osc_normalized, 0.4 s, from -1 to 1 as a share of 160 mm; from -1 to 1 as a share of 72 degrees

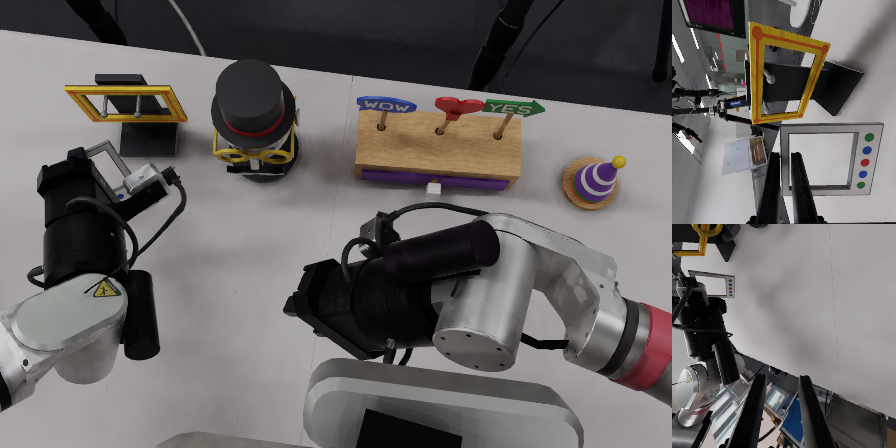R 204 50 196, -10 63 -77, -35 -74 -57, 32. L 364 364 131, 84 37 -39, -33 -24 -92, 9. Camera 129 11 934, 24 3 -97, 13 -99 0

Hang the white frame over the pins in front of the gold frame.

[0.000, 0.000, 0.000, 0.000, 0.000, 0.000, 0.24, 0.092, -0.221, 0.137, 0.099, -0.237, -0.285, 1.00]
